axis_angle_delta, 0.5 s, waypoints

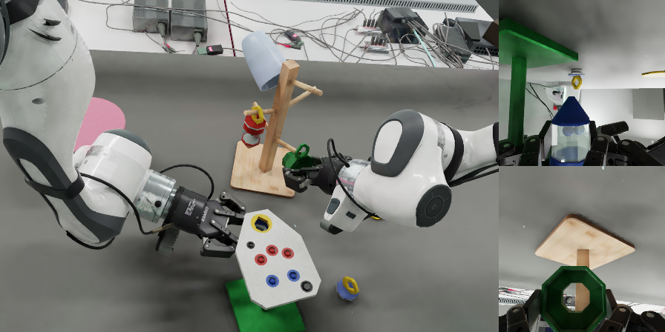R 436 -82 123, 73 30 -61, -40 91 -4, 68. L 266 39 114, -32 -92 -24, 95 -32 -3, 40. Camera -116 197 787, 63 -19 -75, -13 -98 14

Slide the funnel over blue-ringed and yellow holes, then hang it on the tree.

right position: -0.9 0.2 -0.5; rotation: 0.52 0.69 0.51 2.7; gripper: 2.8
left gripper: 0.1
